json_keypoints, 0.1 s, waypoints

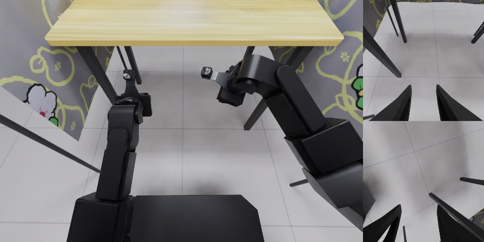R 572 -116 -100, 40 12 -91, 87 -35 34, 50. L 573 172 -121, 81 1 -59, 1 -100 0, 35. Base. Camera 219 28 322, 51 0 -86, -1 -100 -1
{"right": {"points": [523.7, -130.3, 9.2, 541.0, -103.6, -111.7, 602.6, -128.0, -87.8]}, "left": {"points": [475.8, 170.6, -50.7, 573.1, 144.4, -121.5, 572.4, 199.1, -121.5]}, "base": [0.0, 0.0, 0.000]}

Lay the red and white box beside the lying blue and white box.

{"right": {"points": [526.5, -113.1, 19.4, 540.2, -88.0, -101.7, 599.6, -106.1, -81.0]}, "left": {"points": [476.7, 170.0, -49.6, 573.7, 144.3, -120.8, 572.9, 199.0, -120.6]}}
